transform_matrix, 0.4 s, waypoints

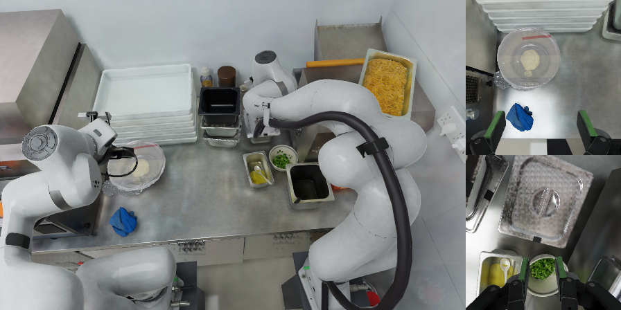R 605 -161 227, 12 -10 -99, 37 -92 14, 37. L 345 376 395, 47 1 -89, 0 -100 -1, 91. Camera -123 23 1099, 53 -3 -85, -8 -100 -2
right matrix: 0.921 0.371 0.118 0.605 0.383 -0.918 -0.104 -0.161 0.070 0.142 -0.987 0.227; gripper: 0.037
left matrix: 0.885 0.004 0.465 0.345 0.000 -1.000 0.008 0.376 0.465 -0.007 -0.885 0.395; gripper: 0.091

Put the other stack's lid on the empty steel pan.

right matrix: 0.994 0.003 0.107 0.679 0.003 -1.000 0.005 -0.162 0.107 -0.004 -0.994 0.129; gripper: 0.036
